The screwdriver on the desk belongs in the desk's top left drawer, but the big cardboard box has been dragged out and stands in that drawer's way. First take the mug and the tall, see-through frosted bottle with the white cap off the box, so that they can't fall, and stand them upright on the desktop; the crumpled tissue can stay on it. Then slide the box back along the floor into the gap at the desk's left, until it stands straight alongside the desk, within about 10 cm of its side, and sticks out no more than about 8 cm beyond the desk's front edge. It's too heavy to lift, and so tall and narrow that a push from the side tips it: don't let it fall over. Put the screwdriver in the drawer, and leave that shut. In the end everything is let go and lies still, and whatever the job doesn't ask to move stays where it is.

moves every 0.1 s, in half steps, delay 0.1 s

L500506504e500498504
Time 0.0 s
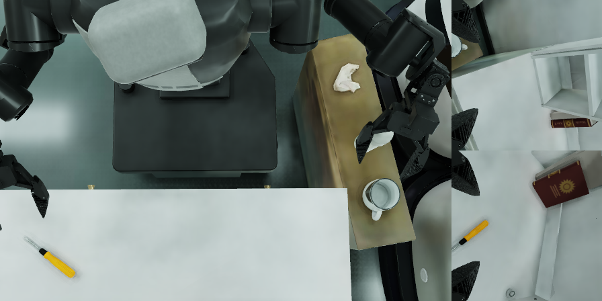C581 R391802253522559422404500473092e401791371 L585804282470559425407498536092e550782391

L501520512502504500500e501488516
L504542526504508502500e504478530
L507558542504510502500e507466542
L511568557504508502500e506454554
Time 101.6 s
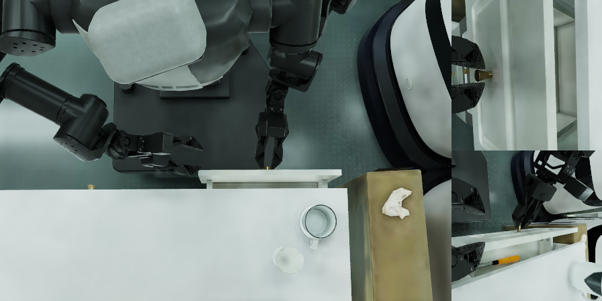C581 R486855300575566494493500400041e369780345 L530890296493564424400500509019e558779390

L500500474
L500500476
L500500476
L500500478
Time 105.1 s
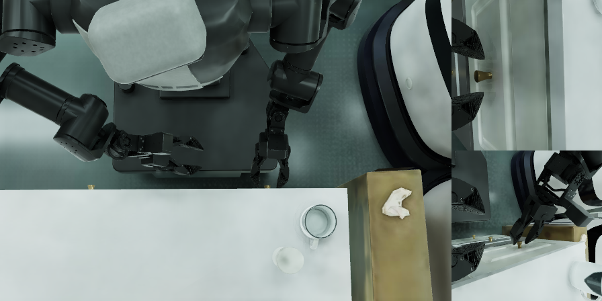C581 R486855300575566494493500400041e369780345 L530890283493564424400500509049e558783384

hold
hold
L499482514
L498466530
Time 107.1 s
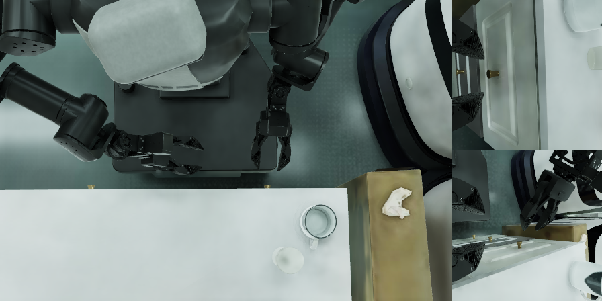C581 R486855300575566494493500400041e369780345 L530876295493564423400500509049e565772395

hold
hold
hold
hold
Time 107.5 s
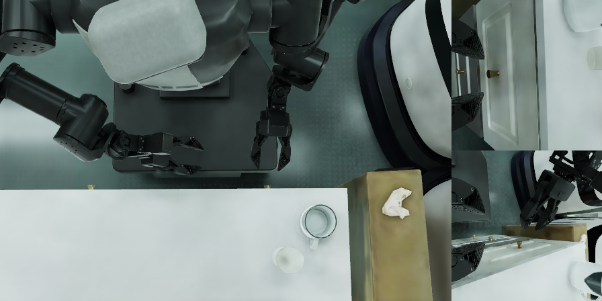C581 R486855300575566494493500400041e369780345 L530876295493564423400500509049e565772395

done
